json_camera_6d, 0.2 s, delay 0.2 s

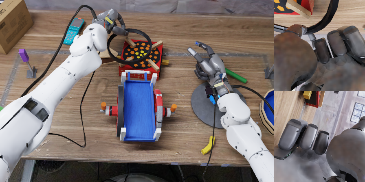R 196 -147 975, -84 -51 17, -37 31 -88, 94, tips -68 -105 237, -71 -221 236, -21 -141 139, -5 -146 136, 10 -155 126. L -45 -238 1051, 44 29 85, -43 -77 48, 7, tips -40 155 222, -42 170 222, -19 147 133, 3 148 132, 18 156 121. Camera 848, 1 -56 -83
{"right": {"position": [0.196, -0.147, 0.975], "rotation": [-0.392, 0.804, 0.447, -0.366, 0.310, -0.878], "gripper": 0.094, "thumb": [-0.068, -0.105, 0.237], "index": [-0.071, -0.221, 0.236], "middle": [-0.021, -0.141, 0.139], "ring": [-0.005, -0.146, 0.136], "little": [0.010, -0.155, 0.126]}, "left": {"position": [-0.045, -0.238, 1.051], "rotation": [-0.792, 0.573, 0.210, -0.427, -0.766, 0.481], "gripper": 0.007, "thumb": [-0.040, 0.155, 0.222], "index": [-0.042, 0.170, 0.222], "middle": [-0.019, 0.147, 0.133], "ring": [0.003, 0.148, 0.132], "little": [0.018, 0.156, 0.121]}}

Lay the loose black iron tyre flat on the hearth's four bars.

{"right": {"position": [0.196, -0.147, 0.975], "rotation": [-0.392, 0.804, 0.447, -0.366, 0.310, -0.878], "gripper": 0.094, "thumb": [-0.068, -0.105, 0.237], "index": [-0.071, -0.221, 0.236], "middle": [-0.021, -0.141, 0.139], "ring": [-0.005, -0.146, 0.136], "little": [0.010, -0.155, 0.126]}, "left": {"position": [0.003, -0.226, 1.075], "rotation": [-0.775, 0.603, 0.188, -0.467, -0.748, 0.471], "gripper": 0.000, "thumb": [-0.040, 0.155, 0.222], "index": [-0.042, 0.170, 0.222], "middle": [-0.019, 0.147, 0.133], "ring": [0.003, 0.148, 0.132], "little": [0.018, 0.156, 0.121]}}
